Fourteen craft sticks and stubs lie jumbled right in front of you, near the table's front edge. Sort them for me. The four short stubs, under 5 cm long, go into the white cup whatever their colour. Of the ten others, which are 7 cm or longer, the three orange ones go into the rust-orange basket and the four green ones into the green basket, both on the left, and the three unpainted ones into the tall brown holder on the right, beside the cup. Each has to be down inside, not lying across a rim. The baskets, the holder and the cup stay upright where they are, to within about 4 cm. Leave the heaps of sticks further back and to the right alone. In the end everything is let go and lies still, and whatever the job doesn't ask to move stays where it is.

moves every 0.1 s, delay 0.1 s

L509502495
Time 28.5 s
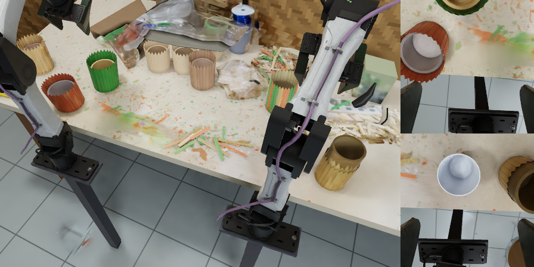C552 R573635395515589544595500468087 L407635456516588545595500468087

L518504489501500499500
L527506483503500499500
L530503480506499498500
L530500480508497498500
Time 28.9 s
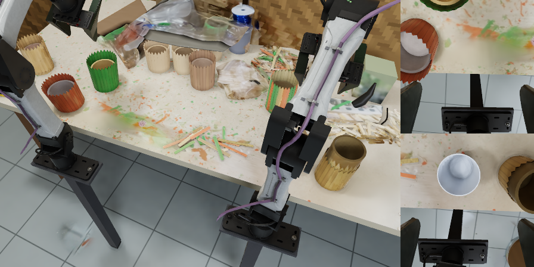C552 R573635395515589544595500468087 L414639452517589542593499464087

L530500483508496498500
L530503484507495498500
L530505485507494498500
L529504485508494497500
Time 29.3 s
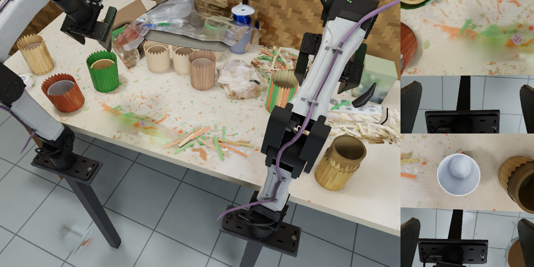C552 R573635395515589544595500468087 L425642445520587545592500461087

L529503485508493496500
L528502486508493496500
L529502487508493496500
L529502487508493496500
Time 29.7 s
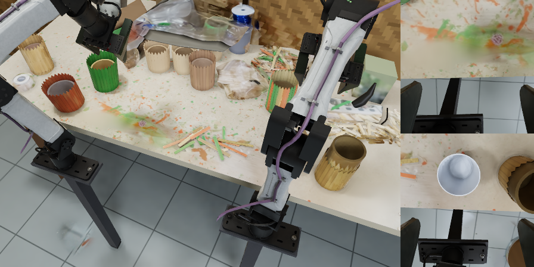C552 R573635395515589544595500468087 L437646437521585548591500459087

L529502486509493496500
L529503487509493496500
L530504487508493496500
L530505488508493496500
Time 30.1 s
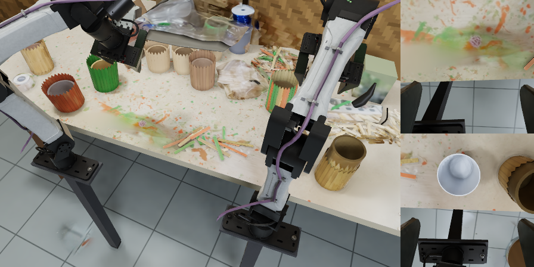C552 R573635395515589544595500468087 L447648430523582552591500458087

L532507489507493496500
L532508488507493497500
L532507488507493497500
L532506488507494497500
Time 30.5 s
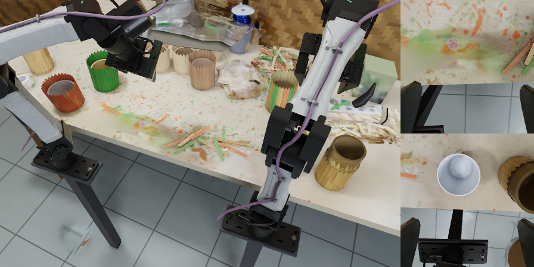C552 R573635395515589544595500468087 L458651423525580555591500458087

L533504488508494496500
L534501488508494495500
L536498488508495494500
L537495488508495493500
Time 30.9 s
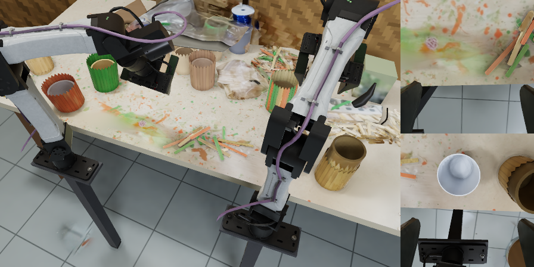C552 R573635395515589544595500468087 L469657416524578558591503459087

L537495488508495493500
L537495487508496494500
L536496486508496494500
L536495486508496494500
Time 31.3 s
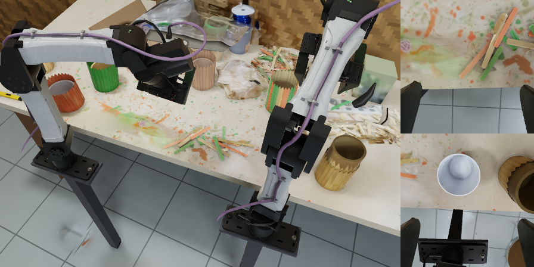C552 R573635395515589544595500468087 L480659410526575561591502459087

L536495486508496495500
L536495486508496495500
L532496487508497496500
L518495492507497498500
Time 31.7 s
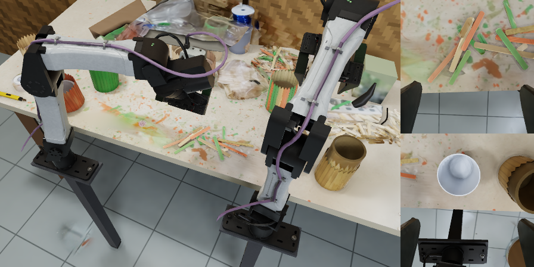C552 R573635395515589544595500468087 L493660403530571564591499459087

L515494494506497499500
L514493495506497499500
L513494495506497500500
L507498496506498502500
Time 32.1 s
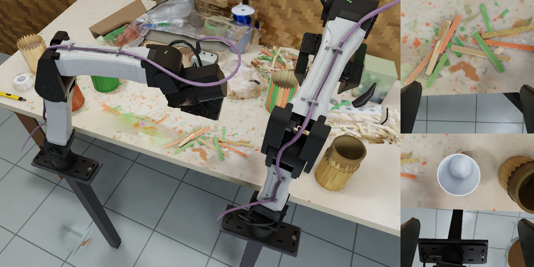C552 R573635395515589544595500468087 L502660399532569565591496459087

L503497497506498503500
L502496499506498503500
L502495499506498503500
L500497499506498503500
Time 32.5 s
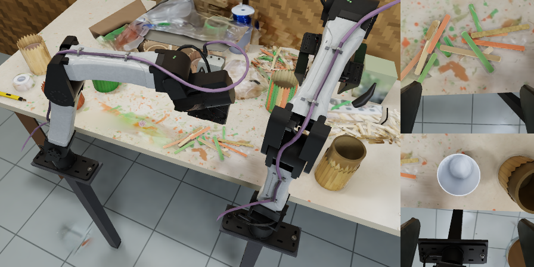C552 R573635395515589544595500468087 L506660397533568566591495459087

L500497499506498503500
L500497499506498503500
L500497500506498503500
L496497502505498504500
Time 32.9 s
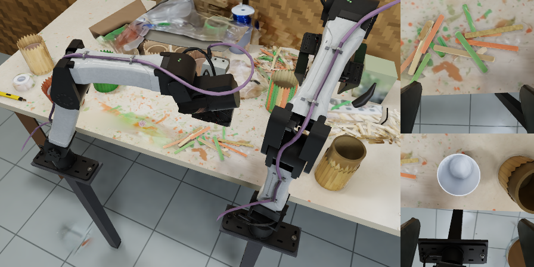C552 R573635395515589544595500468087 L508660395533567566591495459087

L494497503505498504500
L493497504505498504500
L493497504505498503500
L493498504505499503500
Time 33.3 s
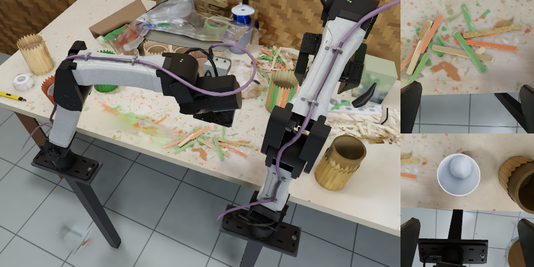C552 R573635395515589544595500468087 L509660395533567567591496460087

L493498504505499503500
L494499503504499503500
L495499502503499503500
L497499501
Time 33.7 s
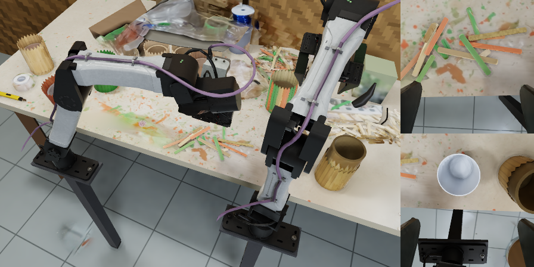C552 R573635395515589544595500468087 L507660396531565569592499460087

hold
hold
hold
hold
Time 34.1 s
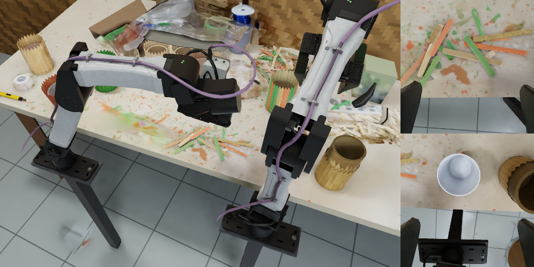C552 R573635395515589544595500468087 L507659396529565570592501461087

hold
L494507501501503499495
L487515502502506498495
L481522502502510496489
L485514502502513490491
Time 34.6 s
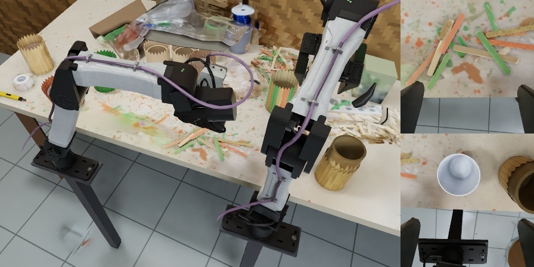C552 R573635395515589544595500468087 L501667397526565571591508459081

L492509501502515485487
L497511500502516484491
L500515499502517484486
L501518498502518485490
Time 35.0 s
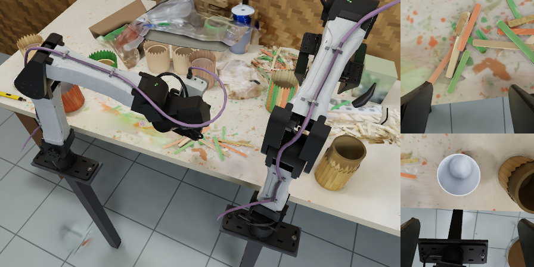C552 R573635395515589544595500468087 L491676399536562569586507449065

L502517497501519484486
L504516496500519484491
L506516496499519483487
L508515497499518483491
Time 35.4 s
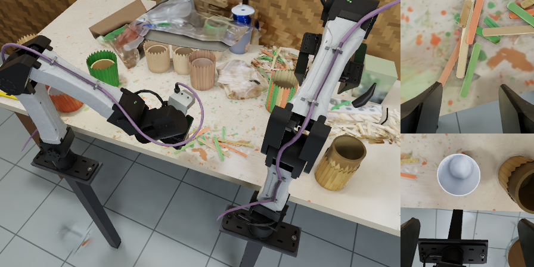C552 R573635395515589544595500468087 L484688399549558565577506436048

L512505496499515484495
L514500497498513484492
L515497497498512484492
L510500498498511486495
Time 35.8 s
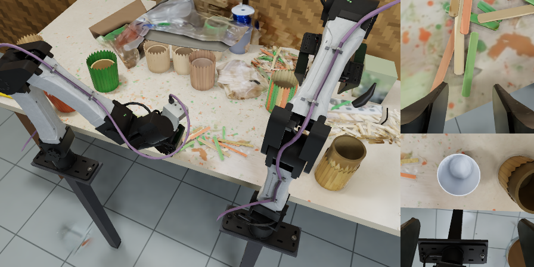C552 R573635395515589544595500468087 L482696399559555558569503427037

L509499499498510487500
L511496498498508488500
L511495498498507489500
L510496498498506490500
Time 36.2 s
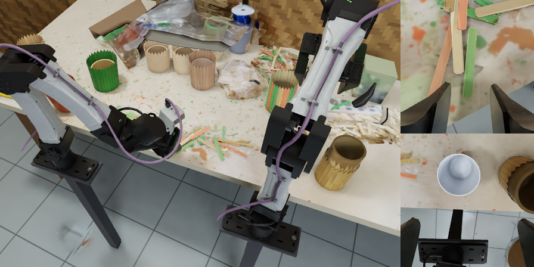C552 R573635395515589544595500468087 L482700399565553555564500423034

L507500499499506491500
L506503499499506493500
L505504499499506493500
L506501499498505493500
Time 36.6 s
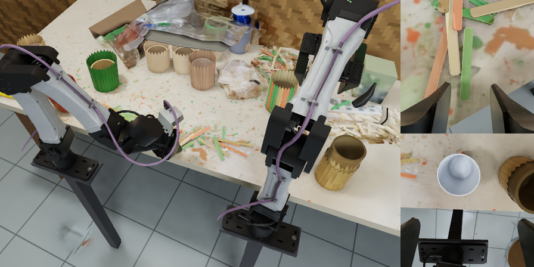C552 R573635395515589544595500468087 L482702399568551553562498422034

L506498500498504493500
L507495499498504494500
L506495499499504494500
L505496499499504495500
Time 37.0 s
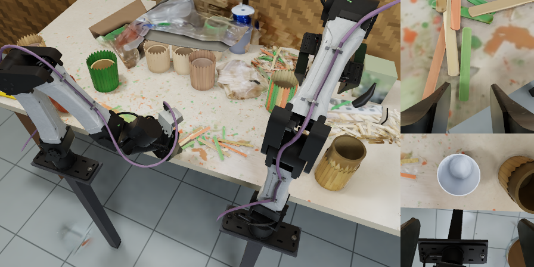C552 R573635395515589544595500468087 L482703399569550552561497421034

L505496499499504495500
L505495500499503495500
L506494499499502495500
L505494499499501496500
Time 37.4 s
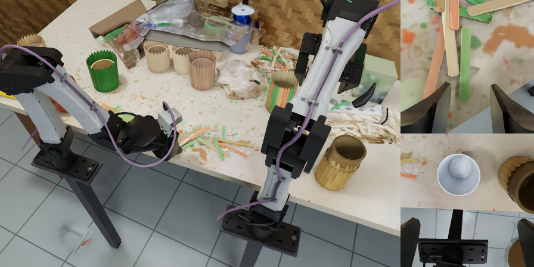C552 R573635395515589544595500468087 L482703399571549550559496420034

L503495499
L501497500
hold
hold
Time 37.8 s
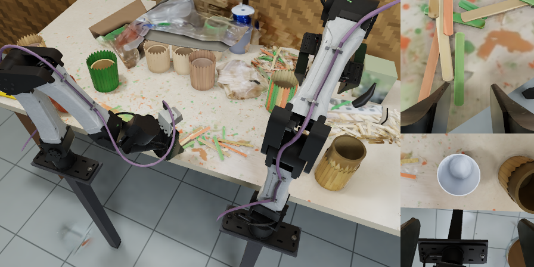C552 R573635395515589544595500468087 L484702398573548549558494419034

hold
L498507504500499502500
L496516507500498504500
L494523506501498507500
L492529503501499509500
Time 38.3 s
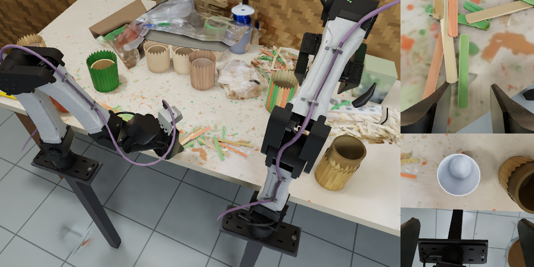C552 R573635395515589544595500468087 L483703400572548550560494420034

L493524500501500508500
L495517500501500506500
L497510500500500503484
L498507500500500502484
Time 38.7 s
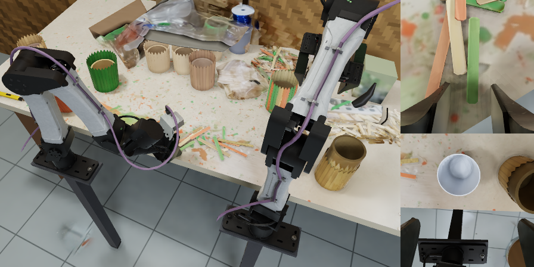C552 R573635395515589544595500468087 L481709400568552551560499420031

L498507500500500503491
L498507500
L498507500
L498507500
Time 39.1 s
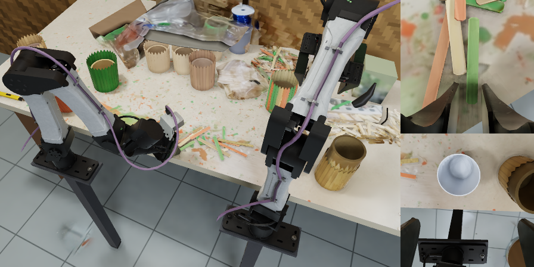C552 R573635395515589544595500468087 L482709400569552551560499420019

L498507500500500503481
L497507500500500503481
L497506498500500503493
L496506498499501503492
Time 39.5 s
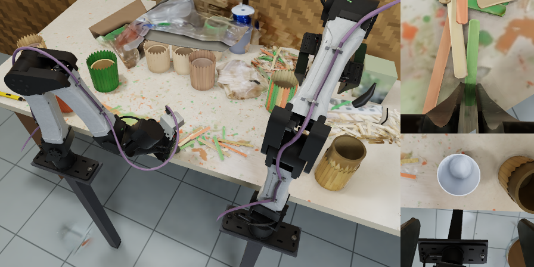C552 R573635395515589544595500468087 L482709401568551552561499421009

L496506498499501503492
L496506498499501503492
L496506498500500503492
L500491498499500498492
L506476498499500493492
L506476498499500492492
R496504501500497500500 L501465504498501493492
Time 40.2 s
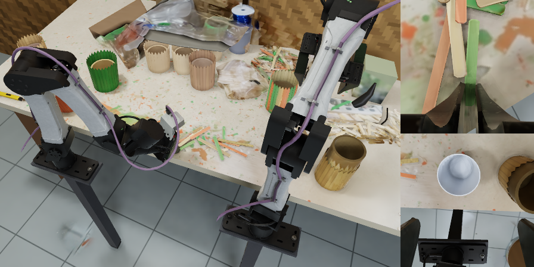C552 R573635395515589544595500468087 L482709401568552551560499420009

R492509503501494499500 L498454511498502493492
R491511504501492499500 L497451513498502493492
R488509505503490498494 L491454517499503498492
R488506506505489497494 L485461519500505504492
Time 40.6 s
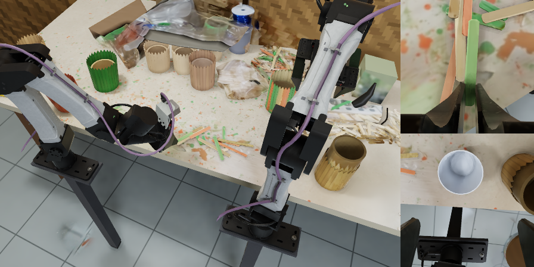C552 R571640395512590542596500471086 L480700403570552549560494420009

R487507507506487498500 L482459523500507506492
R489504507506489498500 L488463516501507503492
R489505508506488498500 L487466515501508504492
R487507508506487498500 L483467516501509506492
